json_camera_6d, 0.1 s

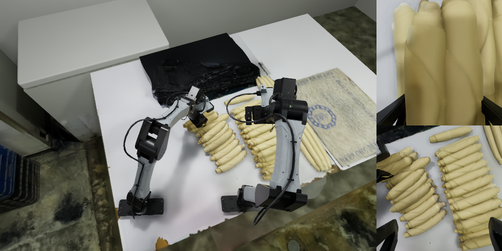R 278 -37 793, -4 2 100, 100 -6 4, 98. L 65 -28 1069, 39 30 87, 54 69 -47, 65. Camera 985, 0 -49 -87
{"right": {"position": [0.278, -0.037, 0.793], "rotation": [-0.061, -0.998, 0.019, 0.997, -0.060, 0.041], "gripper": 0.098}, "left": {"position": [0.065, -0.028, 1.069], "rotation": [0.746, -0.657, -0.108, 0.542, 0.694, -0.474], "gripper": 0.065}}

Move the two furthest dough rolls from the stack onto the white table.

{"right": {"position": [0.278, -0.037, 0.793], "rotation": [-0.061, -0.998, 0.019, 0.997, -0.060, 0.041], "gripper": 0.098}, "left": {"position": [0.068, -0.051, 1.047], "rotation": [0.729, -0.660, -0.182, 0.539, 0.717, -0.442], "gripper": 0.063}}
